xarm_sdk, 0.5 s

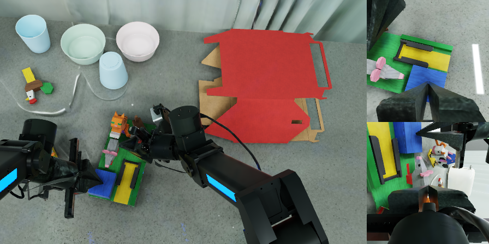R 441 75 91, 21 86 -47, 12 46 88, 0. L 360 131 62, 2 -59 -81, -100 -3 0, 0. Camera 168 6 853, 40 -9 -91, -2 -100 8
right.set_servo_cartesian([440.9, 74.6, 90.8, 118.2, -0.7, 166.1])
right.set_gripper_position(0)
left.set_servo_cartesian([360.4, 130.6, 62.1, -180.0, -35.8, -88.6])
left.set_gripper_position(0)

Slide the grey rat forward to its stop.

right.set_servo_cartesian([446.3, 88.8, 82.4, 118.3, -0.6, 165.5])
left.set_servo_cartesian([359.3, 132.3, 59.2, -180.4, -35.1, -88.5])
